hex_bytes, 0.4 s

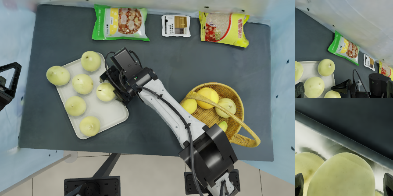R -125 667 101, -62 78 -7, 58 40 -70, 89. L -296 378 86, 23 53 82, 78 -60 17, 92. Camera 711, 2 99 10, 100 -2 0

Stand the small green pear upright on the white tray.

84C7DF6D681C84C8151518008008008008008000D5
